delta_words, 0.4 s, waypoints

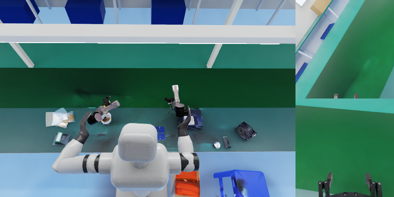R 208 1196 767, -10 59 80, 99 -1 13, 71. L -267 1165 721, 27 44 85, 53 67 -52, 36. Camera 1322, 1 85 53, 100 -2 0

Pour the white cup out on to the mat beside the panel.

L left 2 up 2 near 15 tipaway 6 cw 12 tipleft 13 close 1
